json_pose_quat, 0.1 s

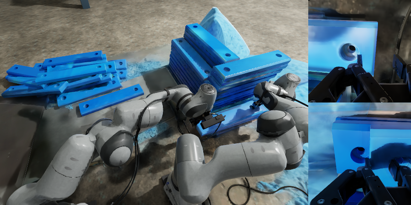R 279 -974 75, 18 -8 -98, -5 99 -9, 34. L 253 -495 109, 0 -12 -99, -8 99 -12, 52. Camera -129 -79 944, 59 -19 -78, -30 -95 0
{"right": {"position": [0.279, -0.974, 0.075], "rotation": [0.087, -0.027, 0.995, -0.044], "gripper": 0.034}, "left": {"position": [0.253, -0.495, 0.109], "rotation": [0.000, -0.038, 0.998, -0.059], "gripper": 0.052}}

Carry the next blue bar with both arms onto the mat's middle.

{"right": {"position": [0.280, -0.968, 0.081], "rotation": [0.089, -0.026, 0.994, -0.048], "gripper": 0.000}}
